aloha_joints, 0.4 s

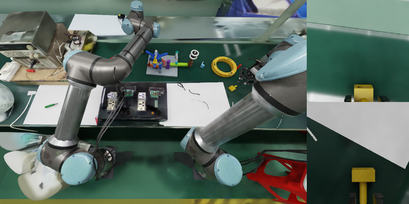R joints 46 -65 96 -112 -88 15, 507 -600 68, -9 14 -99, 86 51 0, 24. L joints 68 -25 33 -98 -90 -209, 859 105 30, 0 0 -100, 12 -99 0, 36. Camera 76 1 753, 38 0 -93, 1 -100 0
[1.188, -0.443, 0.578, -1.702, -1.570, -3.643, 0.41, 0.802, -1.138, 1.681, -1.952, -1.530, 0.260, 0.28]

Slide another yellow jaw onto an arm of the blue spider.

[1.190, -0.435, 0.586, -1.718, -1.569, -3.643, 0.42, 0.802, -1.138, 1.681, -1.952, -1.530, 0.260, 0.28]
